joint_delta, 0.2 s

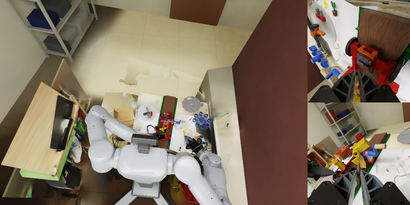R joints 24 49 -64 -116 58 3 39, 256 -252 144, 72 61 -34, 45 -77 -45, 5. L joints 21 -62 33 -123 53 41 -36, 272 -94 89, 47 -57 -68, 2 77 -64, 4. Camera -155 -47 1355, 48 3 -88, 10 -99 2

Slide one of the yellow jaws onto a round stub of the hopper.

R491546472461509504436495 L511507490500514490491496
